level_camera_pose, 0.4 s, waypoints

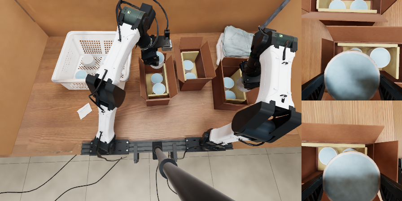R 434 564 294, 38 93 -4, -5 -3 -100, 72. L 22 556 412, 40 92 6, 8 3 -100, 72. Camera 790, 0 94 34, 100 0 0
R609641324538593496495497400072 L505639353540592506508503400072

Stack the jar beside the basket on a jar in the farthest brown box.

R609659324538592496495498400031 L506660353538593501506498400031
